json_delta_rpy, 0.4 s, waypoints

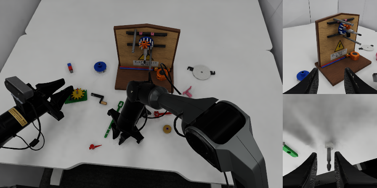R 221 54 29, -38 30 -88, -62 -79 -1, 20. L 296 204 219, 82 -54 -17, -55 -84 0, 31. Camera 16 -43 702, 50 5 -87, 10 -99 0

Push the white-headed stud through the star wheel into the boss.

{"right": {"position": {"x": -4.2, "y": -1.4, "z": -4.3}, "rotation": {"roll": -0.4, "pitch": 0.8, "yaw": -0.2}, "grip": 0.21}, "left": {"position": {"x": 0.2, "y": 0.2, "z": 0.2}, "grip": 0.32}}
